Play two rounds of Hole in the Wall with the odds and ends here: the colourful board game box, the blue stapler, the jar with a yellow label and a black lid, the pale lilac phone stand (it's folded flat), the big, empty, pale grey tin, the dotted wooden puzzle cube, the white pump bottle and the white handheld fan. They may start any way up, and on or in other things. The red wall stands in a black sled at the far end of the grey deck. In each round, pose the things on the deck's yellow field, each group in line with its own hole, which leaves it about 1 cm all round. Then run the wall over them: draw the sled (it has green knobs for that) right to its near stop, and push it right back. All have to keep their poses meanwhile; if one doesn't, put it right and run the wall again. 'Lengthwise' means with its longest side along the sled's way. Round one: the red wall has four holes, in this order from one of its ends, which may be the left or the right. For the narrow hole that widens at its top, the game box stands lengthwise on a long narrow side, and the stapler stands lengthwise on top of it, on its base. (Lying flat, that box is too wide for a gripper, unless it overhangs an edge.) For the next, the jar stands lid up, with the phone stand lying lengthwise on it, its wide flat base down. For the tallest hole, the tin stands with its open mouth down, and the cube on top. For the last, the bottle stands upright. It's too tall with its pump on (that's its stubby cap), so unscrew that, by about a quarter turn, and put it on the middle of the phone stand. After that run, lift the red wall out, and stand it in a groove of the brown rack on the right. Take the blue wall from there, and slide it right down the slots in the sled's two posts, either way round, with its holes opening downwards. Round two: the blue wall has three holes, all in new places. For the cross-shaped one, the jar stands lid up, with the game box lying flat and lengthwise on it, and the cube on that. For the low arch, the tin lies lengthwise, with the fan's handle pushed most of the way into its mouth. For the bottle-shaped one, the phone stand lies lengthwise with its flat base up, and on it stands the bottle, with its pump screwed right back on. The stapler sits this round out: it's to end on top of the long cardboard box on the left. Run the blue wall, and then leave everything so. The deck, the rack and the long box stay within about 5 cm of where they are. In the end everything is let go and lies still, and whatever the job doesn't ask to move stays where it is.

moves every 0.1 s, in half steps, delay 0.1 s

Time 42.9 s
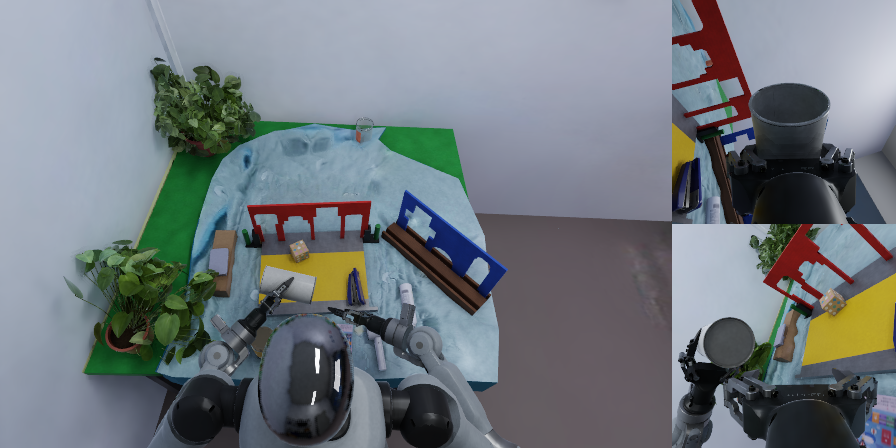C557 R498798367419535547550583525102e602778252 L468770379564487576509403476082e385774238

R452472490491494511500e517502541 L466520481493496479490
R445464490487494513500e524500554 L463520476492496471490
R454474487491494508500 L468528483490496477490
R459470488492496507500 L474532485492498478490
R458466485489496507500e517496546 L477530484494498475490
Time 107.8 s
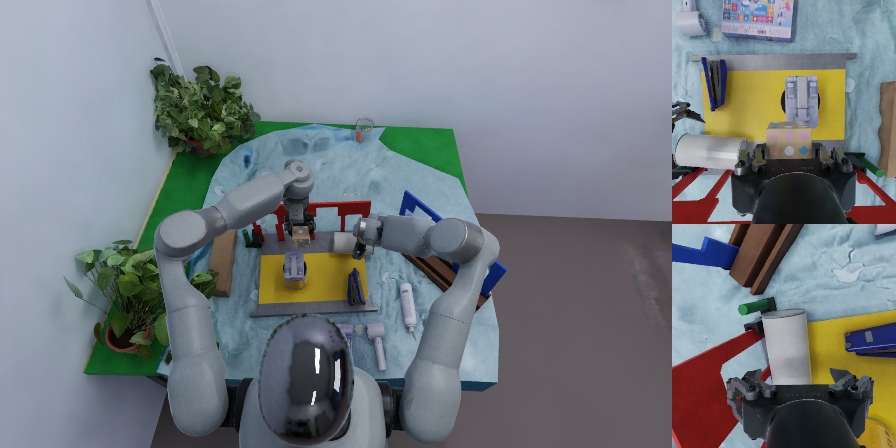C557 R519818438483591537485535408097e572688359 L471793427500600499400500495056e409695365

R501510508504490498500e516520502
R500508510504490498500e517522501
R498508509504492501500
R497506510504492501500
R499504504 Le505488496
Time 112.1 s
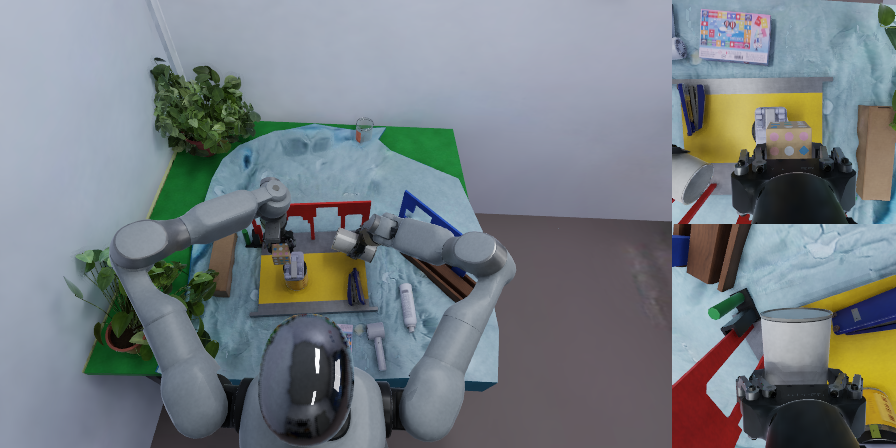C557 R514821436465589530466518408081e588703356 L455793410500600499400500495056e391688355

R500478497481524528490 Le505488496
R501478498484524528490 Le507486498
R500478500484524528490
R498478496481524528490
R498478499479524527490
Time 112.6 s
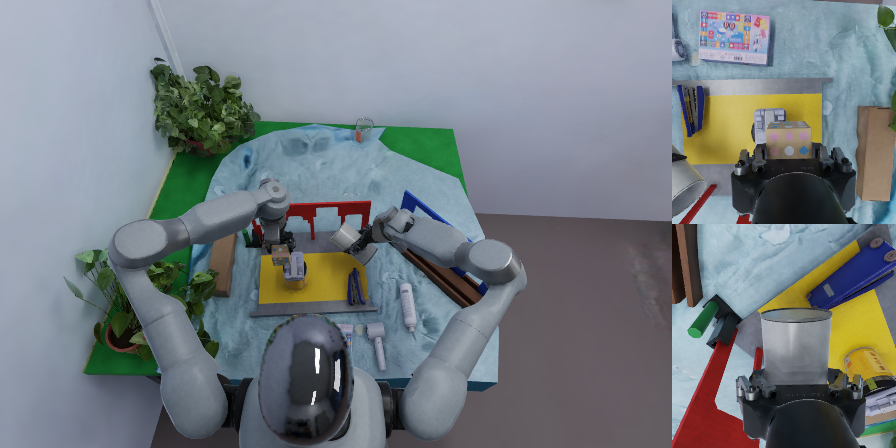C557 R513816435450583525446492416081e595707352 L455792410500600499400500495056e391686354

R498480499482522527490
R498482499482522527490
R500484497479524527490
R498482499480524525490
R497482498482524527490
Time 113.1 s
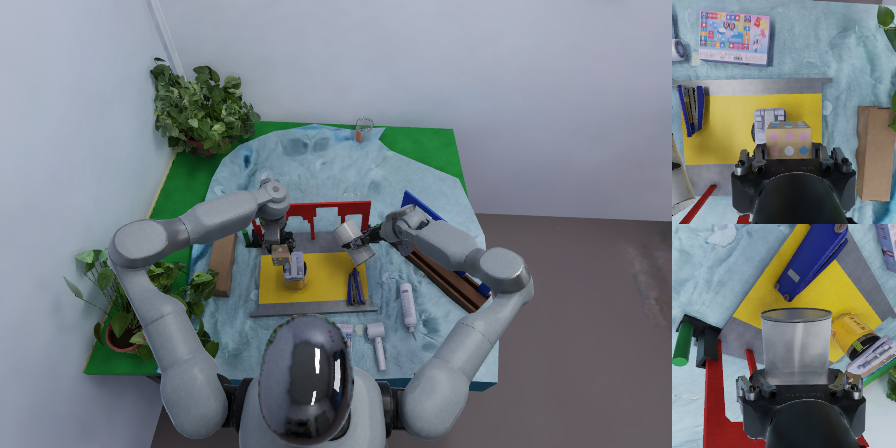C557 R513811434436573523435464433081e601712348 L455792410500600499400500495056e391686354

R498484496482524527490
R498488493479522527490
R496488492479522527490
R496486495480524525490
R498488493479524524490
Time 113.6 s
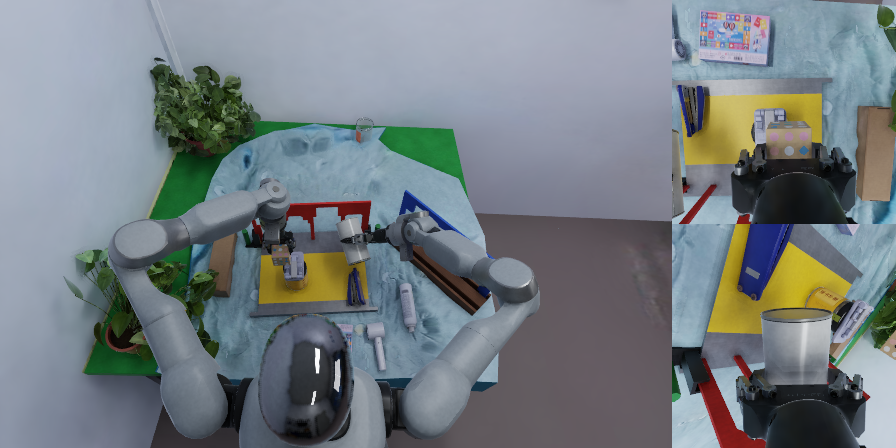C557 R512807433425561526435438456081e606717344 L455792410500600499400500495056e391686354

R493488489480522525490
R495490491480522525490
R495492491479522527490
R493494492481522528490
R495498494481522528490
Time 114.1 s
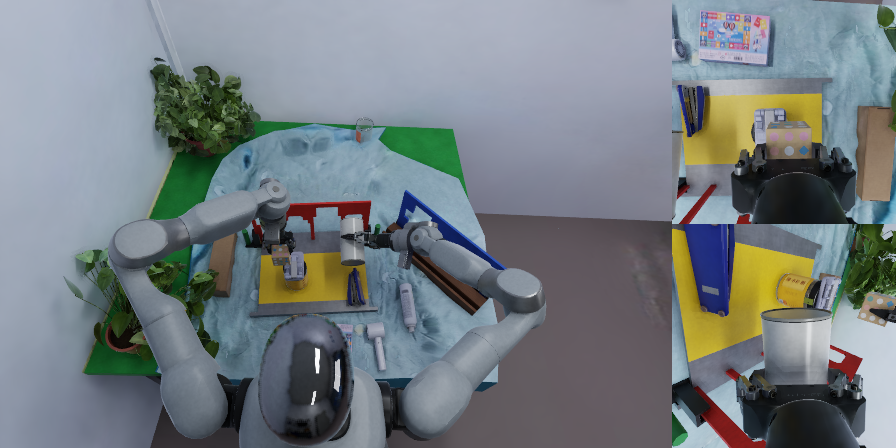C557 R511804432419549531444420480081e610721340 L455792410500600499400500495056e391686354

R493502492481522528490
R494502495481522528490
R491502493481520528490 Le506492499
R492500494481520528490 Le506492499
R491500493479522527490
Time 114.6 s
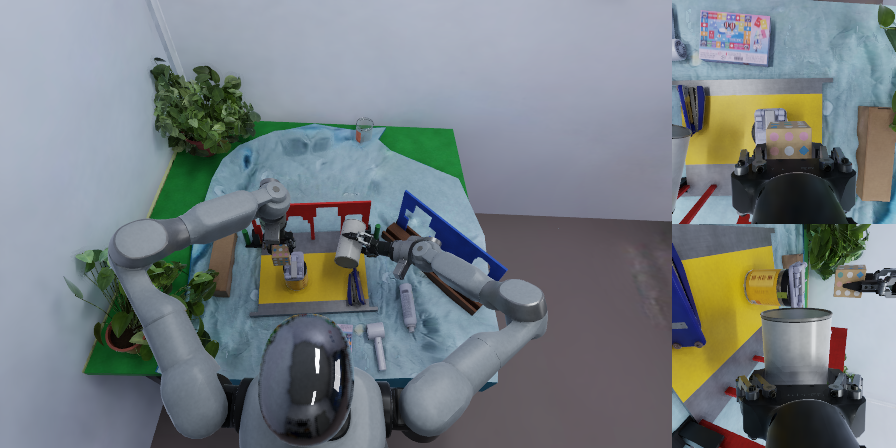C557 R509804431415535541464407505081e613728336 L455792409500600499400500495056e392686354

R491502493479522527490
R489502491479520527490
R491502493479520527490
R491500493479522527490e508534481
R488502493479522527490e506534479
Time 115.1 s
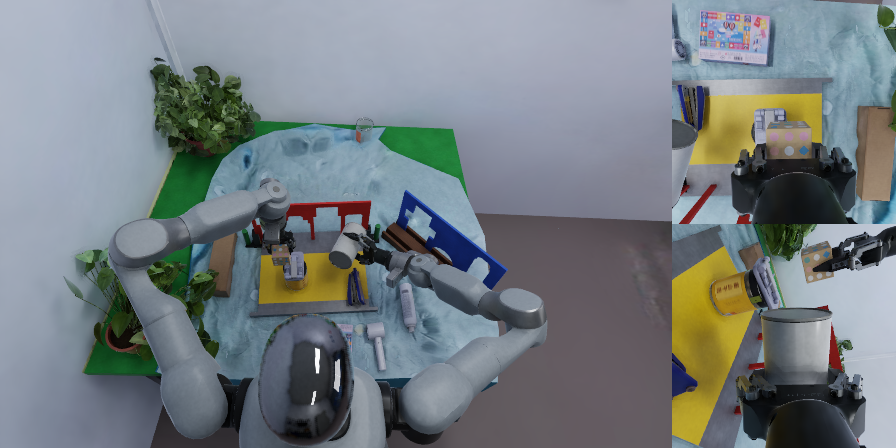C557 R507804430418522553494405530081e614734333 L455792410500600499400500495056e392685354

R489504491479520527490
R488504493479520527490
R489504494478522526490
R488506493478520526490
R485504493479520527490
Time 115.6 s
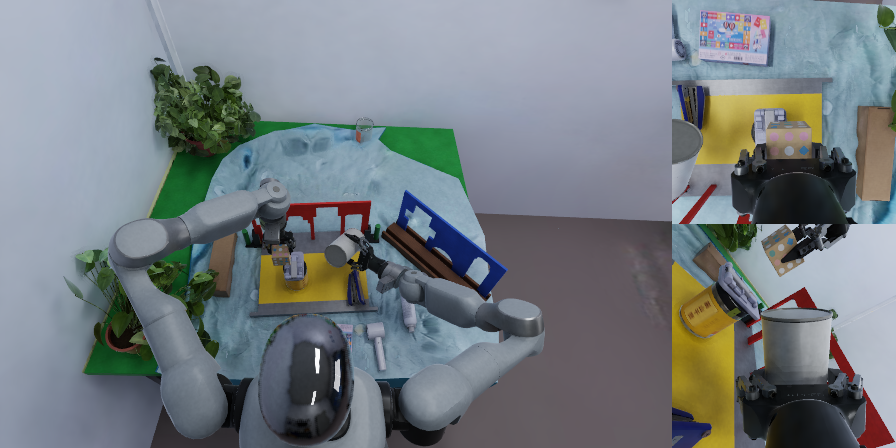C557 R506806429425516564520413545081e615741329 L455792410500600499400500495056e392685354

R485508496479520527490
R481508492478520528490
R482508497479520527490e492540491
R481510495479520527490e489542491
R482510497478522528490
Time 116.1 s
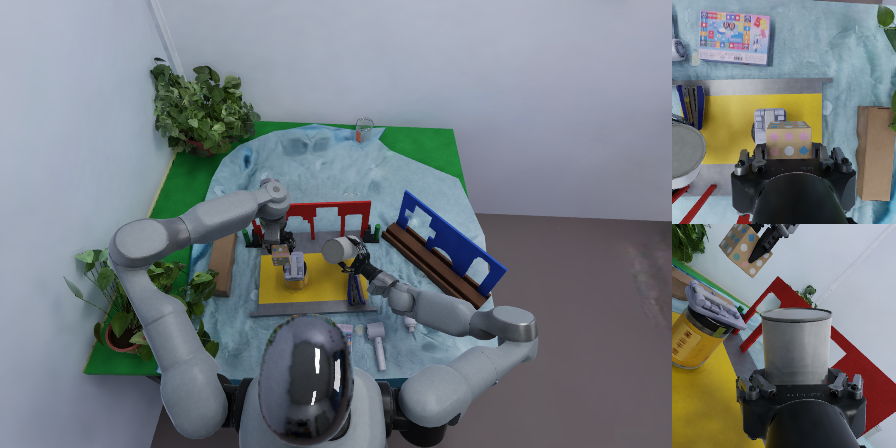C557 R504808429435513575548431554081e614748328 L455792410500600499400500495056e392685354

R480512497479520527490
R478514498481520528490
R479516501481522528490
R477520500479522527490
R478520503481520528490
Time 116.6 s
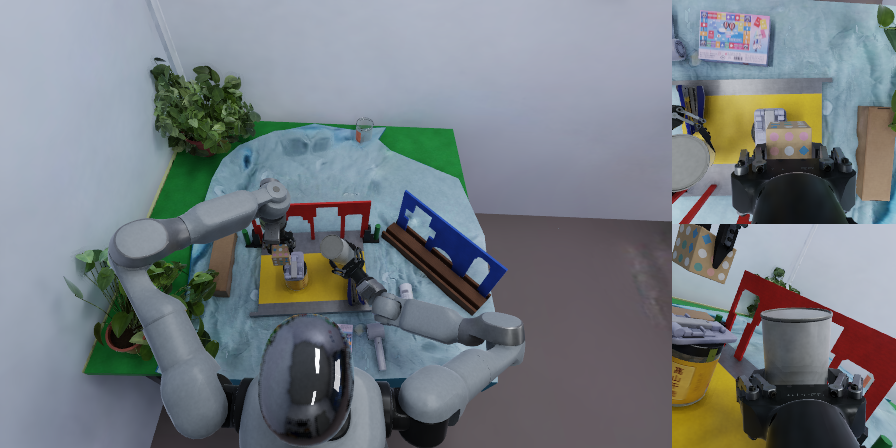C557 R501812430449514585573456552081e609757328 L455792410500600499400500495056e392685354

R478520506481520528490
R478526508482522527490e464556495
R477524510482524527490e458560493
R478530508481524528490
R479530511482524527490
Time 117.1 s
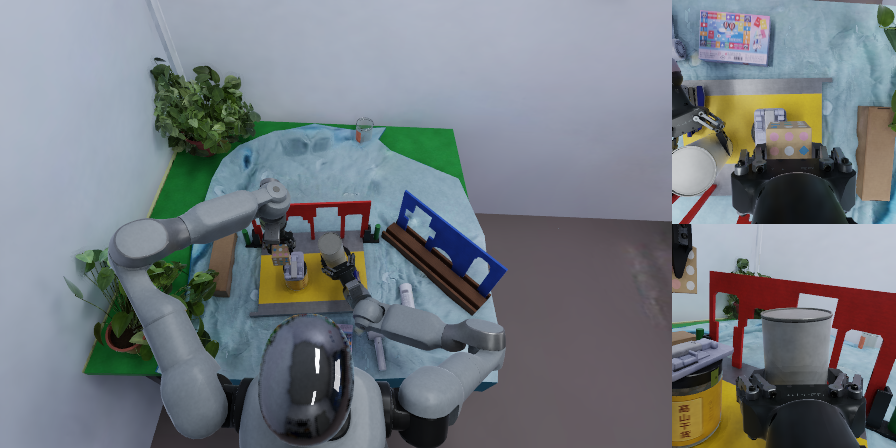C557 R496819431464519591591487539081e600769327 L455792410500600499400500495056e392685354

R484530508489516517490
R488528503497506508490
R499526504
R500520503499502502490
R496514499
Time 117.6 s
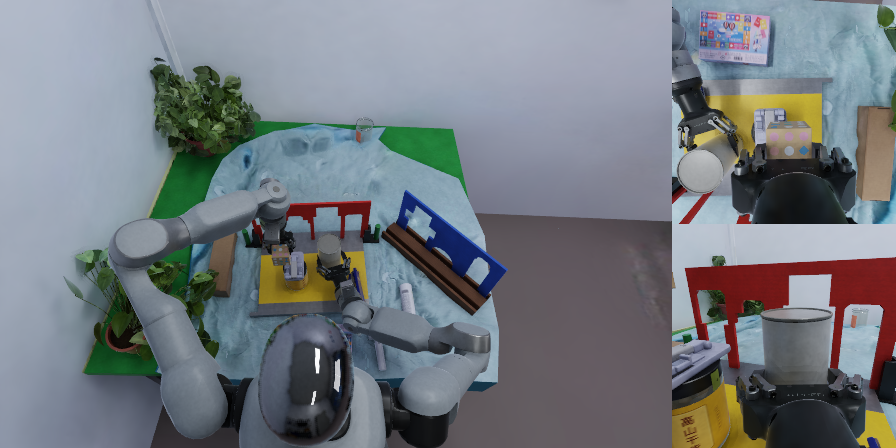C557 R494826433471522593595499530081e593776327 L455792410500600499400500495056e392685354

R494514498
R496512499
R496514499
R496512499e492514491
R496512499e492512491
